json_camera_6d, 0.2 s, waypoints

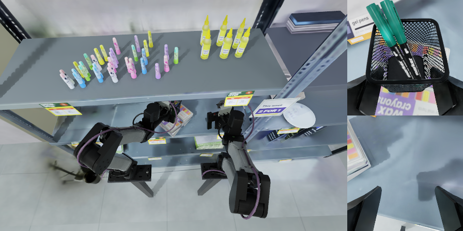R 222 8 920, -26 -55 79, 96 -24 15, 86. L -16 -36 915, 52 -56 65, 85 45 -28, 74. Camera 880, -1 -52 -85
{"right": {"position": [0.222, 0.008, 0.920], "rotation": [-0.111, -0.798, -0.593, 0.958, -0.244, 0.149], "gripper": 0.086}, "left": {"position": [-0.016, -0.036, 0.915], "rotation": [0.139, -0.697, -0.703, 0.846, 0.453, -0.282], "gripper": 0.074}}

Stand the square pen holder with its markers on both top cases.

{"right": {"position": [0.222, 0.008, 0.920], "rotation": [-0.110, -0.798, -0.592, 0.958, -0.243, 0.150], "gripper": 0.087}, "left": {"position": [-0.016, -0.029, 0.924], "rotation": [0.136, -0.695, -0.706, 0.850, 0.448, -0.278], "gripper": 0.058}}
